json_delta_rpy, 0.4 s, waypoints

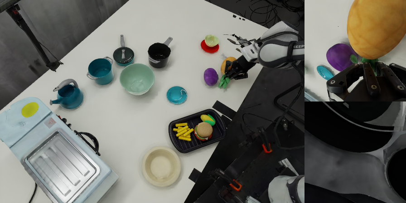R 486 -257 32, 21 42 -88, -81 -43 -40, 12. Camera 287 389 890, 35 -29 -89, -64 -77 0

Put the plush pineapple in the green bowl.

{"arm": {"position": {"x": 3.0, "y": 10.0, "z": 54.2}, "rotation": {"roll": 3.5, "pitch": 1.0, "yaw": -1.9}, "grip": 0.00}}
